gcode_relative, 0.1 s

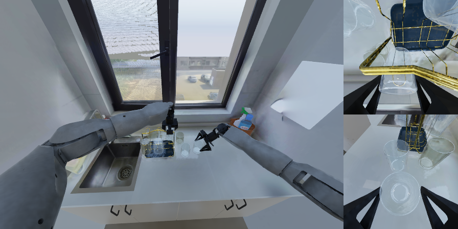R 612 -147 65, -14 75 -64, 98 18 0, 89. L 694 68 147, 14 -2 -99, -1 100 -2, 68. Base. Camera 152 60 674, 82 0 -58, 0 -100 0

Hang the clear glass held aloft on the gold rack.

T1 G91 G1 X0.0 Y0.0 Z0.0 A0.0 B0.0 C0.0 S89.0
T2 G91 G1 X0.0 Y0.0 Z0.0 A0.0 B0.0 C0.0 S58.3
